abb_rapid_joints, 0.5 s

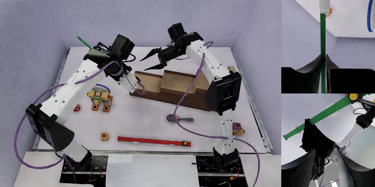R joints 23 130 127 -62 -64 77, 380 28 259, -16 90 -40, -70 -39 -60, 40. L joints -34 93 98 -68 -21 100, 369 176 266, 54 8 -83, -67 64 -38, 7. Camera -110 32 836, 51 2 -86, 1 -100 -2
T_ROB_R: MoveAbsJ [22.5,129.6,127.1,-62.4,-63.9,77.2], vmax, fine, tool0;
T_ROB_R: g_MoveTo 40.2;
T_ROB_L: MoveAbsJ [-34.3,93.5,98.4,-68.4,-21.5,100.2], vmax, fine, tool0;
T_ROB_L: g_MoveTo 6.9;

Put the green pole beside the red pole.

T_ROB_R: MoveAbsJ [22.7,127.6,125.1,-65.3,-61.9,81.5], vmax, fine, tool0;
T_ROB_R: g_MoveTo 41.7;
T_ROB_L: MoveAbsJ [-50.9,94.7,93.1,-65.3,-46.6,92.8], vmax, fine, tool0;
T_ROB_L: g_MoveTo 0.0;
